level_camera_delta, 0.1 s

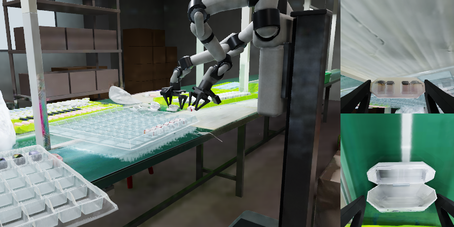R 25 294 1614, 0 100 1, -79 -1 61, 79. L 107 256 1383, -50 84 -22, 40 0 -91, 60. Camera 304, 0 20 98, 100 1 0

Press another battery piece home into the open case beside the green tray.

R500500500500500500501 L489477499512493486459
